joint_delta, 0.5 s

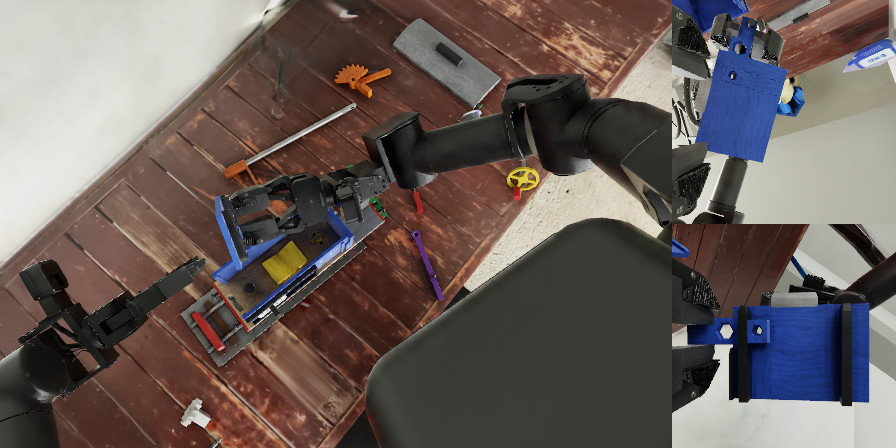R joints -32 -36 71 -67 -1 -47 -10, 442 16 250, 47 88 8, 70 -42 58, 18. L joints -55 37 -66 -57 70 51 -90, 406 95 322, -26 -96 7, -32 16 93, 57. Camera 180 48 953, 18 -20 -96, -75 -66 0

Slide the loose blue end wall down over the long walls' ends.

R408543506643688407467482 L459513474434415438512468
